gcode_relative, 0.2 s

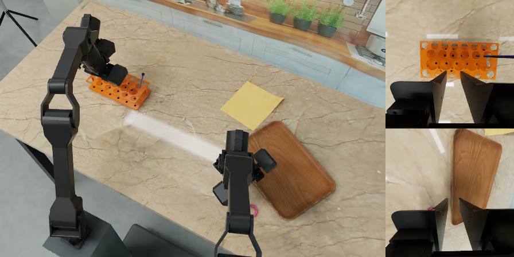R 349 -161 69, 38 -22 -90, 77 -46 44, 20. L 468 414 98, 25 -1 -97, -2 -100 0, 26. Camera -89 -191 1036, 46 23 -86, 45 -89 0

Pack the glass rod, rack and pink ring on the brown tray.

T1 G91 G1 X2.3 Y-1.8 Z-6.5 A0.0 B0.0 C-0.5 S19.0
T2 G91 G1 X2.0 Y0.0 Z-8.2 A0.2 B-0.1 C-0.1 S23.9
